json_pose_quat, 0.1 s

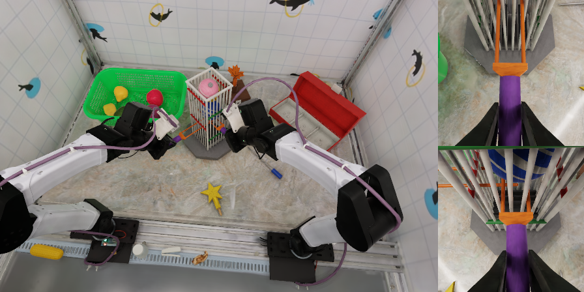R 304 -59 150, 48 48 -73, 70 -72 -1, 18. L 267 127 135, 46 -47 -75, -72 -70 0, 18. Camera -156 -47 829, 52 2 -85, 8 -100 2
{"right": {"position": [0.304, -0.059, 0.150], "rotation": [0.141, -0.863, -0.350, -0.336], "gripper": 0.018}, "left": {"position": [0.267, 0.127, 0.135], "rotation": [0.137, 0.861, -0.365, 0.327], "gripper": 0.018}}

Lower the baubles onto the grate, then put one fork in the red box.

{"right": {"gripper": 0.000}, "left": {"position": [0.287, 0.108, 0.138], "rotation": [0.140, 0.859, -0.356, 0.340], "gripper": 0.000}}
